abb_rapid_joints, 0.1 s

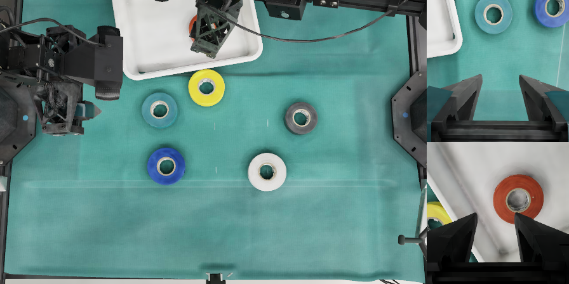R joints -19 24 -6 0 57 -2, 160 20 81, 7 23 -97, 96 -29 0, 40. L joints -1 -27 34 0 68 -2, -2 202 178, 0 -24 -97, -100 -3 1, 40. Camera -159 15 769, 14 -1 -99, 0 -100 1
T_ROB_R: MoveAbsJ [-18.6,23.9,-6.3,0.5,57.0,-1.8], vmax, fine, tool0;
T_ROB_R: g_MoveTo 39.5;
T_ROB_L: MoveAbsJ [-0.6,-26.8,34.3,0.0,67.7,-1.8], vmax, fine, tool0;
T_ROB_L: g_MoveTo 40.2;

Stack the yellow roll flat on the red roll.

T_ROB_R: MoveAbsJ [-13.4,21.1,-3.6,-0.2,56.6,-0.5], vmax, fine, tool0;
T_ROB_R: g_MoveTo 40.4;
T_ROB_L: g_MoveTo 40.4;
